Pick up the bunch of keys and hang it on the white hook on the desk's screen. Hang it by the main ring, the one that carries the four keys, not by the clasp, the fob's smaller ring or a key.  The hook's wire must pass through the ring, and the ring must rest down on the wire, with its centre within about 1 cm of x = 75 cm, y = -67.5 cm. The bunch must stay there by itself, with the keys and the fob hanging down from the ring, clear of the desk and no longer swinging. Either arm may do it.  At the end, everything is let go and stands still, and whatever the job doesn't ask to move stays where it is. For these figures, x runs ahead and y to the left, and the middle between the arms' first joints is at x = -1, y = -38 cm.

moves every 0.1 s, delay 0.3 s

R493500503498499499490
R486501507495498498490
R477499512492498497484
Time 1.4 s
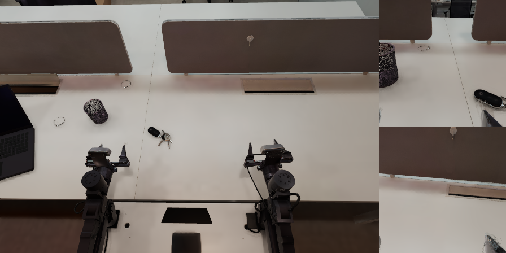C560 R562697346493507600600495507087 L415707350505511599600497495089

R471496515491498496489
R460498518488497495484
R453500521486496494489
R449503521484495495484
R448504520484495495489
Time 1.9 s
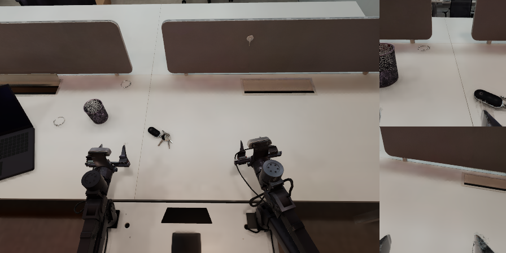C560 R548700351486524596598490517066 L415707350505511599600497495089

R447510517482495495484
R447514516481495494488
R447516514481495494484
R447518513481494494489
R447521512481493494484
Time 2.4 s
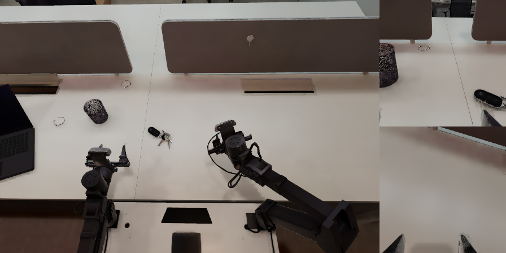C560 R521704360479553582594487532041 L415707350505511599600497495089

R447523511480493494489
R448525510480493494484
R450527509480493493489
R453530510480493493494
R455533511479493493500
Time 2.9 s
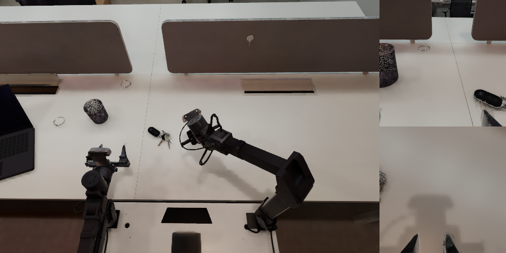C560 R495713368478577560588490546016 L415707350505511599600497495089

R465532510481494493500
R475530508484494494500
R486523506488495495500
R492517506491496496500
R498508502494498497500
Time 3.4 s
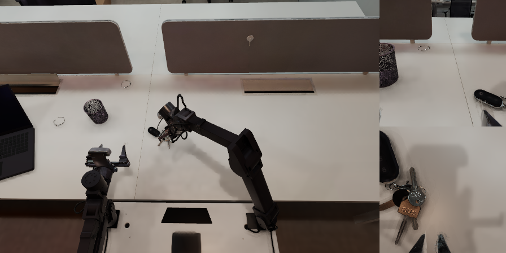C560 R473728375481593532582497557010 L415707350505511599600497495089

R501503498497499499500
R502499497
R501498499
R500497500
R500497500
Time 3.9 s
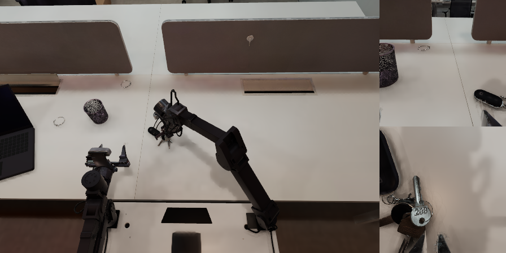C560 R471734377483596524581499559010 L415707350505511599600497495089

R501497499
R501497499
R501498500
hold
hold
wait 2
